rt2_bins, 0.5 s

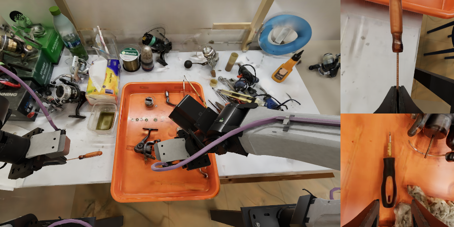R 182 -40 60, 0 32 -95, 98 19 6, 31. L 176 281 105, -4 -45 -89, -98 -16 12, 2. Camera 55 13 567, 47 -5 -88, -6 -100 3

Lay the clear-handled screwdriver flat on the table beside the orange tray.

0 127 127 127 127 129 128 164 129 142 92 129 119 125 255
